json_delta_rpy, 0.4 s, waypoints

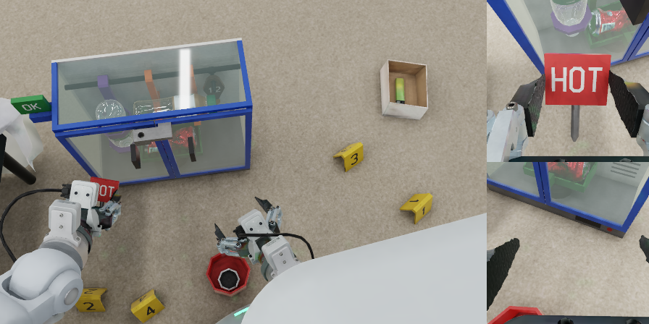R 366 14 168, 79 25 -56, 30 -95 0, 100. L 459 263 221, 67 -20 -71, -38 -92 -9, 56. Camera 103 66 1172, 34 -9 -94, -25 -97 0

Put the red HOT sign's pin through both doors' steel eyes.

{"right": {"position": {"x": 0.0, "y": -0.2, "z": 0.2}, "grip": 1.00}, "left": {"position": {"x": -6.8, "y": -51.7, "z": 131.5}, "rotation": {"roll": -11.4, "pitch": -24.9, "yaw": 7.9}, "grip": 0.14}}
